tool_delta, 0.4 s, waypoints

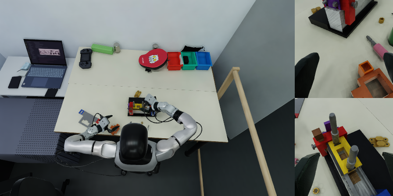R -2 979 488, -75 53 41, 48 0 88, 81. L -197 1056 389, 74 37 57, 57 11 -81, 81. Camera 1126, 2 88 48, 100 -2 0

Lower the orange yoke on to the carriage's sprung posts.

R500500500500500500501 L460559435536509477501
